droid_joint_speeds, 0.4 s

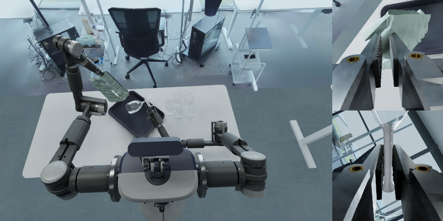R joints -54 91 -1 -83 -71 62 36, 535 88 269, 86 46 22, 1 -44 90, 8. L joints -162 -96 100 -88 -20 138 20, 604 335 499, 32 -15 -94, -71 -69 -13, 8. Camera -106 -24 1313, 48 -2 -88, -4 -100 0

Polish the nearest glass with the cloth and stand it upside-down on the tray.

[0.34, 0.18, 0.04, 0.32, 0.06, -0.25, -0.42, 1.00, 0.00, 0.00, 0.00, 0.00, 0.00, 0.00, 0.00, 1.00]
